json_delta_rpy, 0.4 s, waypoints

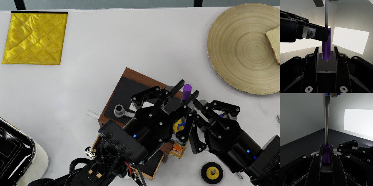R 361 -102 368, 72 68 15, -69 72 8, 16. L 372 -94 406, 71 -70 -7, 69 71 -12, 33. Camera 101 5 1175, 33 -1 -94, -3 -100 0

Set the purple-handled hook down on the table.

{"right": {"position": {"x": 1.6, "y": -1.7, "z": -0.4}, "rotation": {"roll": -0.9, "pitch": 0.1, "yaw": -0.5}, "grip": 0.00}, "left": {"position": {"x": -5.5, "y": 5.0, "z": 0.6}, "rotation": {"roll": 0.2, "pitch": 0.2, "yaw": 0.0}, "grip": 0.39}}
